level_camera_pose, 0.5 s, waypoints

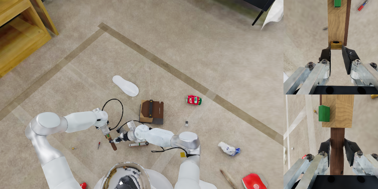R -199 1419 287, -77 63 -8, 53 71 46, 24. L -255 1368 382, -9 99 12, -87 -2 -49, 20. Camera 1531, 2 90 43, 100 -2 0
R450855322423563492553571546024 L436842345491599512413498451020

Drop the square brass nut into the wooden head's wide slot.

R450855322423563492553571546000 L436842346494600508414499449035
